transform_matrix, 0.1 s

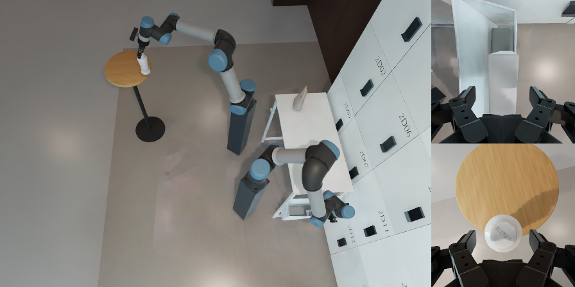R 717 -514 352, 33 -9 -94, -25 -97 0, 72. L -468 528 -88, 1 -25 -97, -3 97 -25, 74. Camera 336 950 1824, -4 -45 -89, -100 7 2
right matrix: 0.908 -0.253 0.334 0.717 -0.238 -0.967 -0.087 -0.514 0.345 0.000 -0.939 0.352; gripper: 0.072
left matrix: -0.999 -0.034 0.005 -0.468 -0.034 0.967 -0.253 0.528 0.004 -0.254 -0.967 -0.088; gripper: 0.074

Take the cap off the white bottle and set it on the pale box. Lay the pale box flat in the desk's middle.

right matrix: 0.908 -0.254 0.333 0.722 -0.239 -0.967 -0.085 -0.517 0.343 -0.002 -0.939 0.337
left matrix: -0.999 -0.035 0.006 -0.468 -0.035 0.967 -0.253 0.520 0.003 -0.253 -0.967 -0.116
